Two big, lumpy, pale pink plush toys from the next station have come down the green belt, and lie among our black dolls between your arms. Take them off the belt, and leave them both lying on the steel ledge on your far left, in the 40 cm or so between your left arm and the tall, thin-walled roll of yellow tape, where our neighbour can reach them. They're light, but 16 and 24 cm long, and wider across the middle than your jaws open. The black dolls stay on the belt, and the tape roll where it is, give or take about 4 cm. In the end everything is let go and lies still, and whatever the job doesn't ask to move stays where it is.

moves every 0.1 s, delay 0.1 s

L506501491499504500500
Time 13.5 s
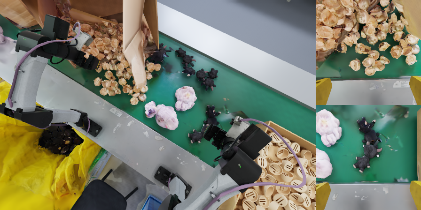C573 R566655267521589540587501450094 L419653357525589539585499448095

L512501482498508500500
L524505466496516501500
L532507453495523501500
L542511444493531502500
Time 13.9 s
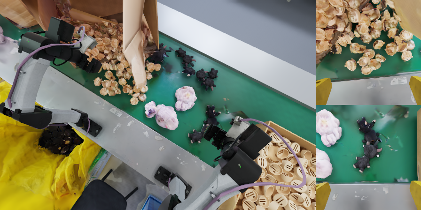C573 R566655267521589540587501450094 L427655350529590533577499436095

L547514442492535504500
L552519446491538506500
L554524450490538508500
L556530454490537510500
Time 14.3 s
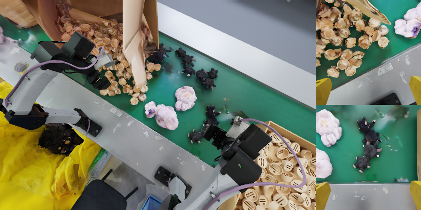C573 R566655267521589540587501450094 L444659333534593514545497411095

L557532454491537511500
L558529455495536510500
L561524457497536507500
L565521461500537504500
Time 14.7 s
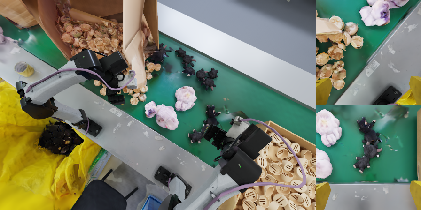C573 R566655267521589540587501450094 L463671317520598494506493400095

L568520464502537503500
L570522466503537502500
L570524467504537501500
L566529471506536500500
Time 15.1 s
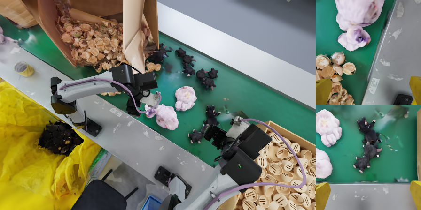C573 R566655267521589540587501450094 L490680304513599489464495407095

L563532473507536500500
L556535477508535500500
L552537479508533500500
L538536485507529501500
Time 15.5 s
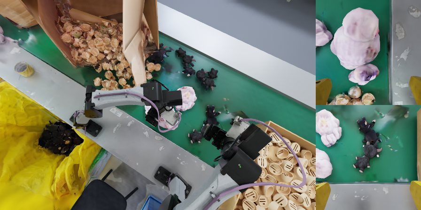C573 R566655267521589540587501450094 L510690296513599492437502422095

L529533488506525501500
L516526493505520502500
L510520496504516502500
L503513497503510503500
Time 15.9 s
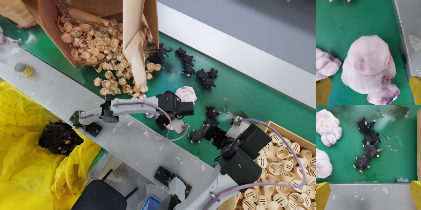C573 R566655267521589540587501450094 L519699293513599495422507438095

L499508498502506503500
L495506499501503504500
L493505499500502504500
L494505499500502503500
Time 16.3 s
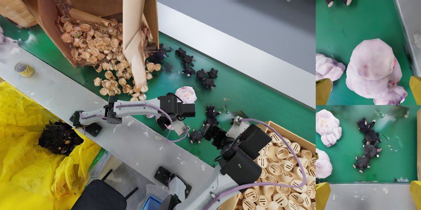C573 R566655267521589540587501450094 L520700293513599496419508441095

L495505499500501503500
L496504499
L499498499
L500498499
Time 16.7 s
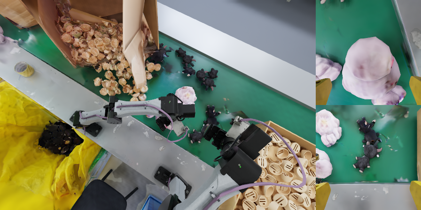C573 R566655267521589540587501450094 L519702293510599496419506442095

L499498499
L500498499
L500498499
L500498500
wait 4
L500509500
L501519500500500501500
L501530500500499503500
L507530500500499501500
L508527499500499501500
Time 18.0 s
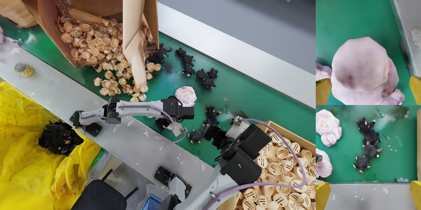C573 R566655267521589540587501450094 L517709293505600496418502442095

L505528499500499503500
L503528499500500504500
L502526499500499504500
L503518499
